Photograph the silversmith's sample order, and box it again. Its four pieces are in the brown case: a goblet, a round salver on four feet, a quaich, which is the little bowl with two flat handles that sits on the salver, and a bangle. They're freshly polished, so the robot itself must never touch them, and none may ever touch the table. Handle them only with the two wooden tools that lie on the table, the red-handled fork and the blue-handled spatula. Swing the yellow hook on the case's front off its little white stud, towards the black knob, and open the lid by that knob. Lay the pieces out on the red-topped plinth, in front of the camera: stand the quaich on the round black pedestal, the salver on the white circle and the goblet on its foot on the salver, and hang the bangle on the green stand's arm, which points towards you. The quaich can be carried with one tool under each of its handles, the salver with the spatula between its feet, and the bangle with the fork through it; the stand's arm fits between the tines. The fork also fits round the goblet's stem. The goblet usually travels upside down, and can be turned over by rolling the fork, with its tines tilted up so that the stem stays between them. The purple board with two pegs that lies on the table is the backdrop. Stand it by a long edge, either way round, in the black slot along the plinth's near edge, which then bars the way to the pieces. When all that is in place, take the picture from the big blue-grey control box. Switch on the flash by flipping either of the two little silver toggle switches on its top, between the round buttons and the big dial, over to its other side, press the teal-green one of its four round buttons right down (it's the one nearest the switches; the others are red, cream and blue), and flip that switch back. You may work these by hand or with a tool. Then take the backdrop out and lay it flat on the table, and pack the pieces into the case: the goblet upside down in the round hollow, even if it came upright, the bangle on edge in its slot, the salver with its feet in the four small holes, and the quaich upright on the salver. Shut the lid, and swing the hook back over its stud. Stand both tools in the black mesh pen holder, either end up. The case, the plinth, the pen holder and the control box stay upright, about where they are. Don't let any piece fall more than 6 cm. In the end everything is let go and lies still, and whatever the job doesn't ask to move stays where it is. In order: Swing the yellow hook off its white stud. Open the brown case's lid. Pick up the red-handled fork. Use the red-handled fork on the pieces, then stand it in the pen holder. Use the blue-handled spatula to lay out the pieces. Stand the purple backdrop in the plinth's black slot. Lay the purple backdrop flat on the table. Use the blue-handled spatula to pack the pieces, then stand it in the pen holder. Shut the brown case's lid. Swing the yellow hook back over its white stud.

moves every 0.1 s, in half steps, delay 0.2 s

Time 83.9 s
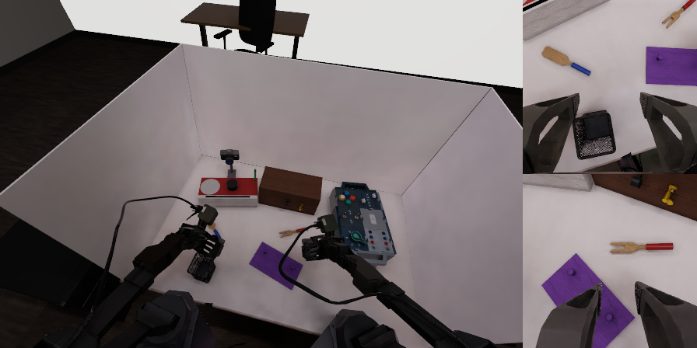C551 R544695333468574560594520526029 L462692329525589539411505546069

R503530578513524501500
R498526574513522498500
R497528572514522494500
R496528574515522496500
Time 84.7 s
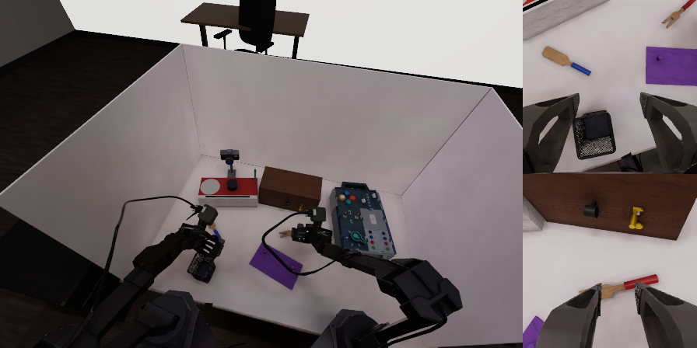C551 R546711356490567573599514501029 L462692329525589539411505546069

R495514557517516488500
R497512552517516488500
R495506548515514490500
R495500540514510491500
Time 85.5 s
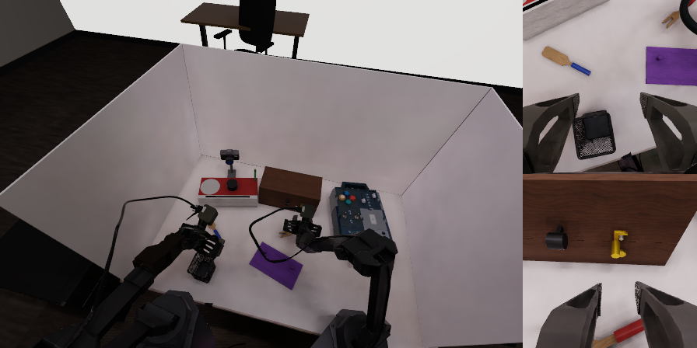C551 R547722370513558580598502483029 L462692329525589539411505546069

R490484524511504497500
R493484524510504496500
R490484524510504496500
R492482520510502498500
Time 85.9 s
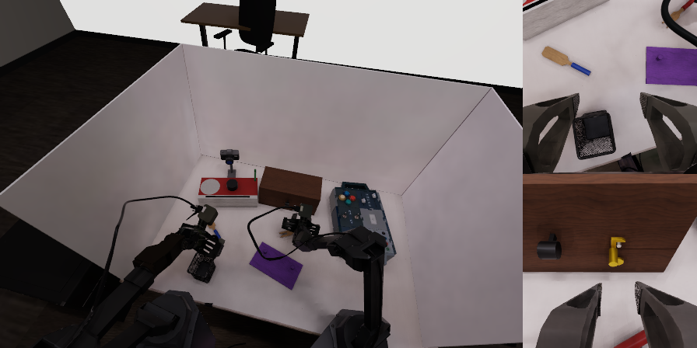C551 R548723373518555582598500478029 L462692329525589539411505546069

R492478514508500500500
R489476511507498501500
R489476511507498501500
R487478510
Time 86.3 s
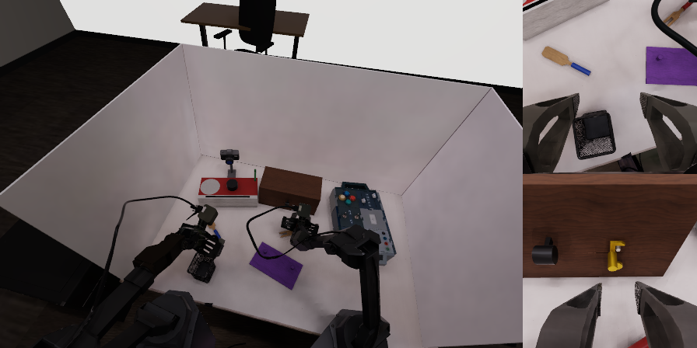C551 R548724374521553582597499476029 L462692329525589539411505546069

R487476510506498503500
R490480507
R494482506
R494484506
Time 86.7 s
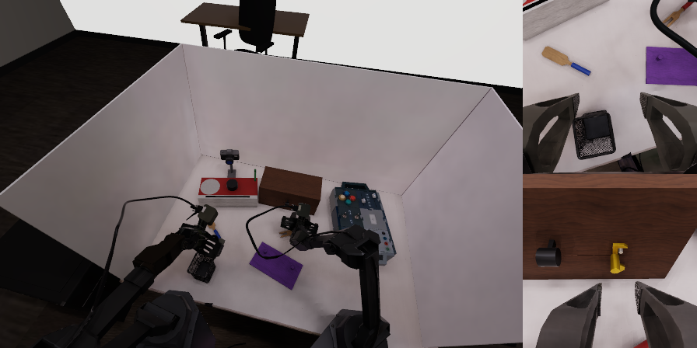C551 R547723375520552583597499477029 L462692329525589539411505546069

R496488504
R497494500
hold
hold
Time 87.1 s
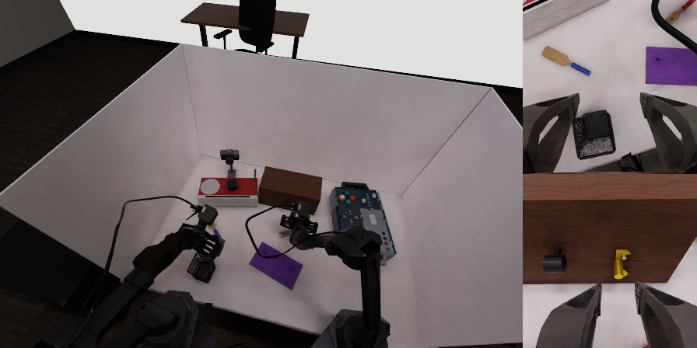C551 R547721375520551584597500477029 L462692329525589539411505546069

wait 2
R507508510
R512516520
R513518518
R519524518
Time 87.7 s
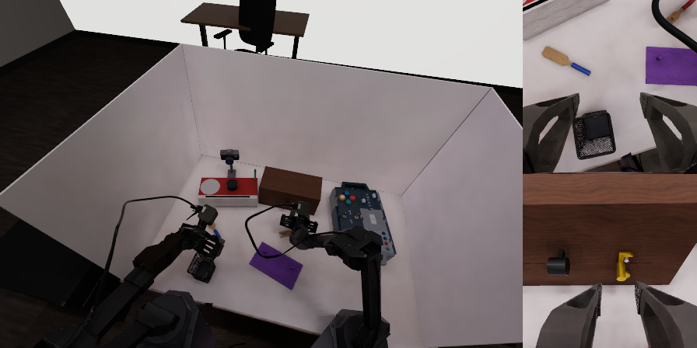C551 R546721376519551584598501478029 L462692329525589539411505546069

R516528515
R514526514497504497500
R514522511
R511522511
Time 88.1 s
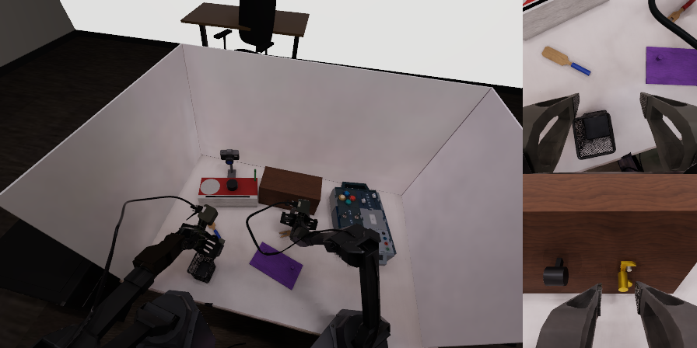C551 R547722380519550584598501478029 L462692329525589539411505546069

R511524511
R513522513
R514524511
R513520507
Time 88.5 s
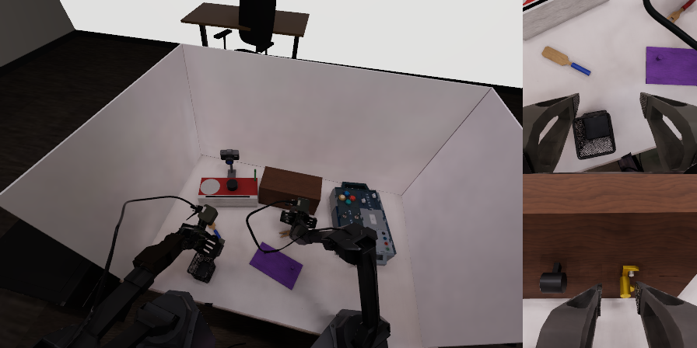C551 R547723382519550584597501477029 L462692329525589539411505546069

R511516503
R511516500
R508516500
R508516500
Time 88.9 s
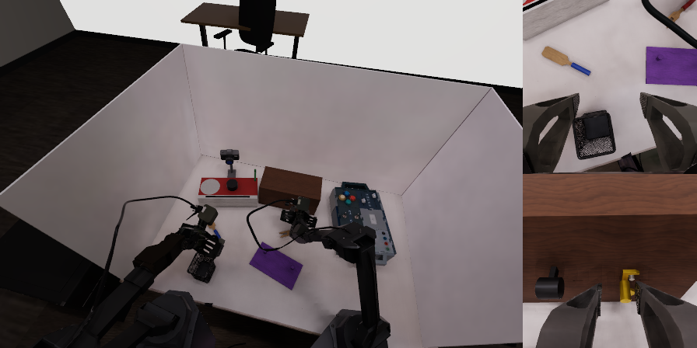C551 R548724383520550584597501477029 L462692329525589539411505546069

R510516498
R508512500
R506508500
R503504500
hold
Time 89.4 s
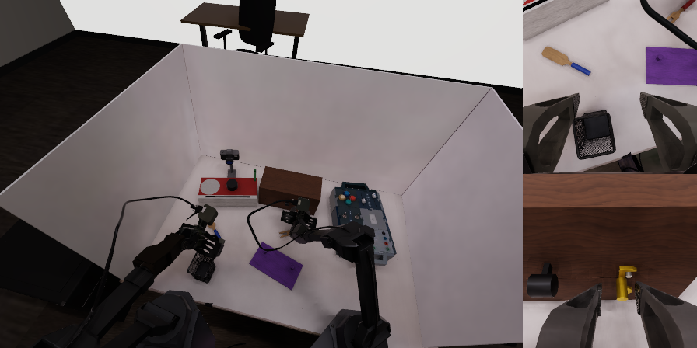C551 R549726383520551583597500476029 L462692329525589539411505546069

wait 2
R500500500500498500494
R500502500500498500494
R501498499500500500488
R500500497500500500488
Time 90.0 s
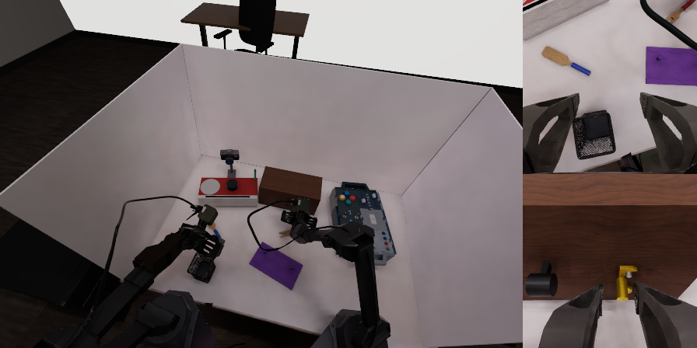C551 R549726383520551584597499478024 L462692329525589539411505546069

R500502497500500500489
R500500497500500500492
R499500499500500500494
R499500499500500500495
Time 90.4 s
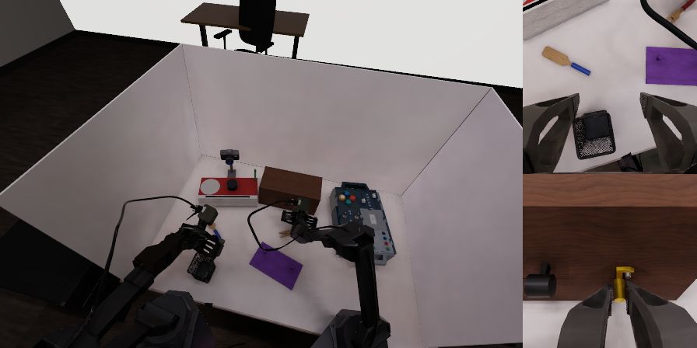C551 R549726383520551584597499477011 L462692329525589539411505546069

R499500499500500500495
R501500499500500500495
R490504502500500500504
R477506503
R479506505
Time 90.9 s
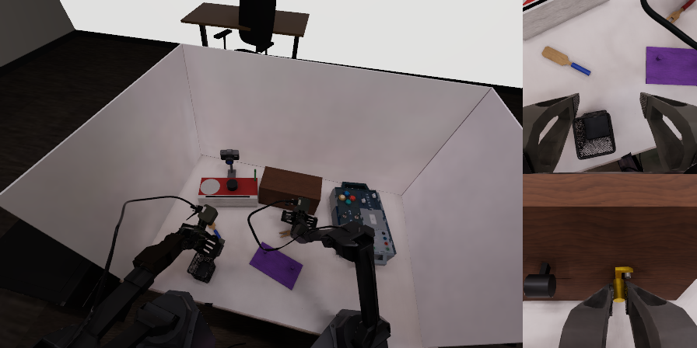C551 R549726383520551584597499477010 L462692329525589539411505546069

R479512505
R479514505
R482514505
R483516503
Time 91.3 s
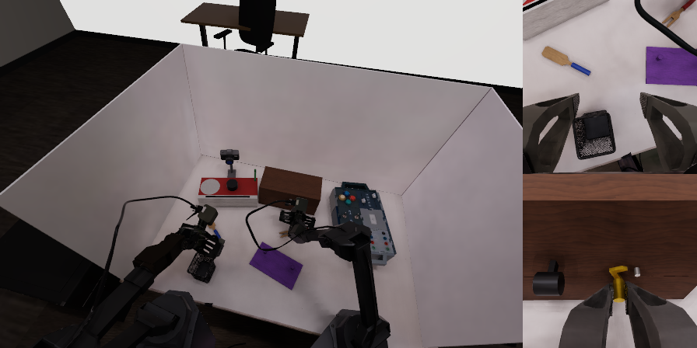C551 R547727384520551584597499477010 L462692329525589539411505546069

R487518502
R490518502
R490516502
R493512502
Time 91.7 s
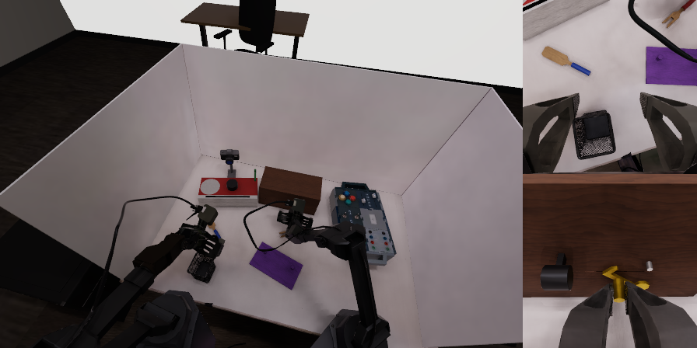C551 R545729384520551584597499477010 L462692329525589539411505546069

R497508500
R496504499
R496504499
hold
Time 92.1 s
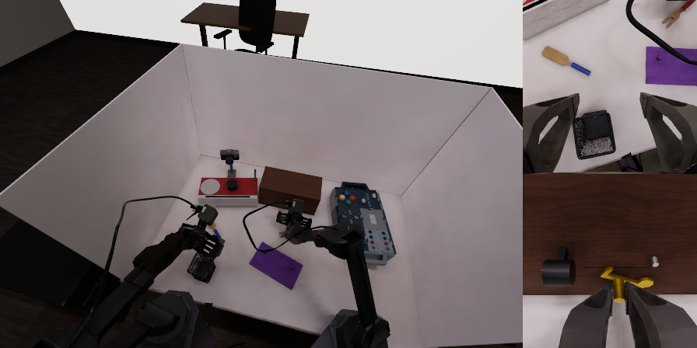C551 R544731385520551584597499477010 L462692329525589539411505546069

R497504500
R497502500
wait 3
R499502499499500501519
R499500499500500500519
R500500500500500500512
hold
R499496501
